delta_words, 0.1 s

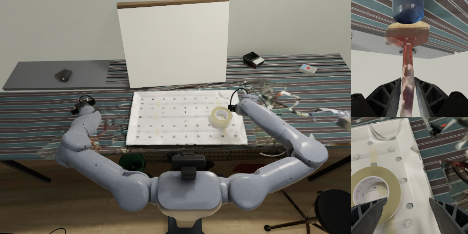R 344 980 655, 12 88 45, 96 0 -26, 53. L -613 960 738, -56 38 73, -79 -1 -61, 17. Camera 1131, -2 84 54, 100 3 0

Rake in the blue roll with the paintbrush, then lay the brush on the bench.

R right 0 tipaway 0 L right 27 near 32 tipright 1 close 17
